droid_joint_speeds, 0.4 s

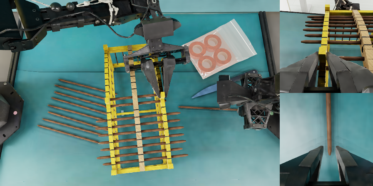R joints -7 -17 67 2 37 -6, 22 -293 31, 0 5 -100, 100 -6 0, 15. L joints 25 40 -20 -68 98 115, 21 -43 190, -94 -15 -31, -15 99 -2, 9. Camera -135 6 694, 29 1 -96, 0 -100 -1

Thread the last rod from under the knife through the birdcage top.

[0.00, -0.01, 0.00, 0.00, 0.01, 0.00, 0.73, 0.00, 0.00, 0.00, 0.00, 0.00, 0.00, 1.00]
